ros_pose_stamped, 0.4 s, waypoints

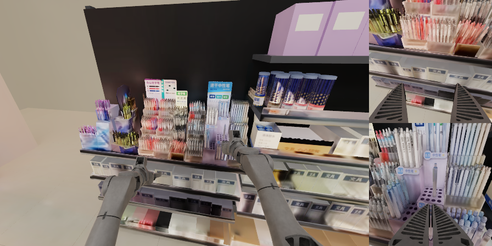R 652 -225 175, 92 0 -39, 0 -100 0, 5. L 533 221 44, 77 -1 -64, -1 -100 0, 119. Base. Camera -108 23 678, 90 -1 -44, -1 -100 -1
right_pose: {position: {x: 0.6518, y: -0.2249, z: 0.1749}, orientation: {x: 0.835, y: 0.001, z: 0.551, w: 0.001}}
right_gripper: {position: 0.0047}
left_pose: {position: {x: 0.5334, y: 0.2214, z: 0.0437}, orientation: {x: 0.905, y: -0.005, z: 0.425, w: 0.003}}
left_gripper: {position: 0.1189}
base: {forward: 0.0000, left: 0.0000, turn_left: 0.000}

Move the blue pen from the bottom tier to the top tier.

right_pose: {position: {x: 0.6549, y: -0.2254, z: 0.3220}, orientation: {x: 0.835, y: 0.001, z: 0.550, w: 0.001}}
right_gripper: {position: 0.0000}
left_pose: {position: {x: 0.5334, y: 0.2214, z: 0.0436}, orientation: {x: 0.905, y: -0.005, z: 0.425, w: 0.003}}
base: {forward: -0.0002, left: 0.0000, turn_left: -0.001}
